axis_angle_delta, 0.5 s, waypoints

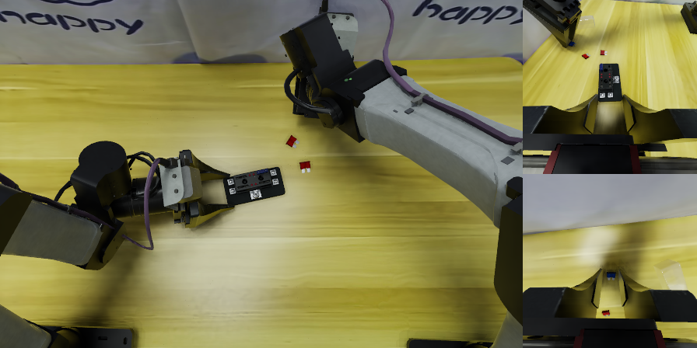R 427 -71 18, 57 -2 -82, -5 -100 -2, 33. L 257 82 18, 20 -95 -24, -98 -21 0, 50. Camera 143 11 629, 23 2 -97, 3 -100 -1

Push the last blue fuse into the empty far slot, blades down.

right position: -0.2 -0.2 -0.2; rotation: -0.76 0.65 -0.08 0.5; gripper: 0.5
left position: 0.2 0.1 -0.2; rotation: 0.40 -0.02 0.92 1.5; gripper: 3.5
